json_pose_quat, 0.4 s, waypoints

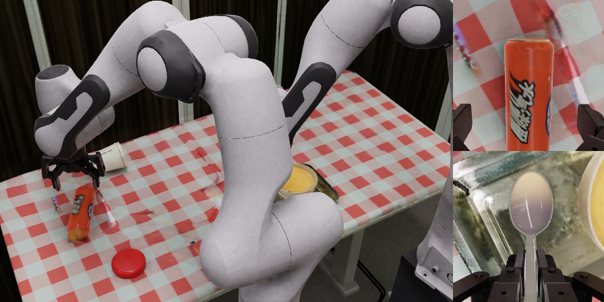R 362 50 58, -10 -23 -97, -37 -89 25, 9. L 561 453 98, 1 0 -100, -42 -91 -1, 85. Camera -538 626 1059, 69 -37 -63, -47 -88 0
{"right": {"position": [0.362, 0.050, 0.058], "rotation": [0.124, 0.972, -0.196, -0.025], "gripper": 0.009}, "left": {"position": [0.561, 0.453, 0.098], "rotation": [0.003, -0.977, 0.213, -0.003], "gripper": 0.085}}

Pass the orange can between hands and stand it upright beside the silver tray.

{"right": {"position": [0.359, 0.044, 0.034], "rotation": [0.119, 0.975, -0.187, -0.023], "gripper": 0.000}, "left": {"position": [0.556, 0.453, 0.040], "rotation": [0.002, -0.977, 0.213, -0.001]}}
